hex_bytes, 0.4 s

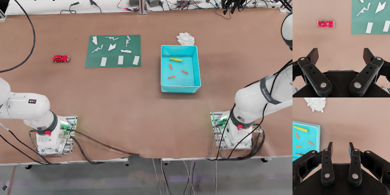R 447 681 852, 3 100 -4, 99 -2 14, 38. L -522 577 828, -2 100 -5, 100 2 0, 88. Camera 1028, -2 90 43, 100 2 0

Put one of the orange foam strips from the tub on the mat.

62C3DBB4A81D824469924800800800800800800000
